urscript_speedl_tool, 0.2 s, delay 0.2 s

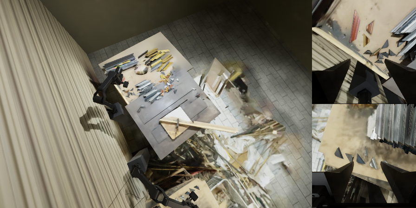R 287 1254 -563, 25 93 -25, -70 0 -71, 68. L -364 1210 500, 0 100 2, 96 1 -28, 86. Camera 1340, 0 97 24, 100 0 0

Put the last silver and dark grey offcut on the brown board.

speedl(in_tool([-0.001, 0.000, -0.042, -0.02, -0.02, -0.02]), a=5) # right
rq_move(0) # right
speedl(in_tool([0.000, 0.000, 0.000, 0.00, 0.00, 0.00]), a=5) # left
rq_move(0) # left
